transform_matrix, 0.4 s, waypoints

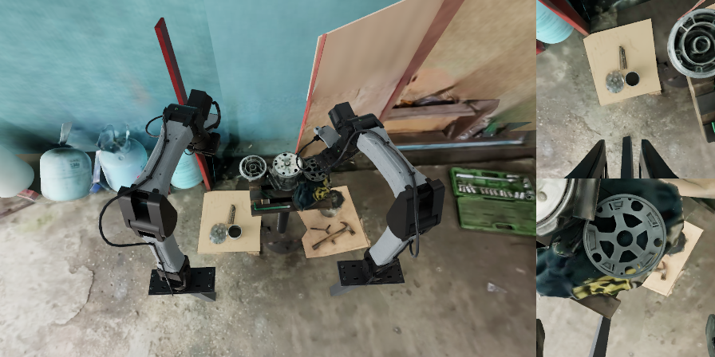R 335 -194 183, 17 12 -98, 58 -81 0, 97. L 373 211 220, 25 -5 -97, -25 -97 -2, 22. Camera -149 41 993, 47 -3 -88, -5 -100 0
right matrix: 0.796 0.580 0.174 0.335 0.566 -0.815 0.125 -0.194 0.214 0.000 -0.977 0.183; gripper: 0.097
left matrix: 0.935 -0.253 0.247 0.373 -0.249 -0.967 -0.048 0.211 0.251 -0.017 -0.968 0.220; gripper: 0.022

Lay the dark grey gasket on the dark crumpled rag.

done
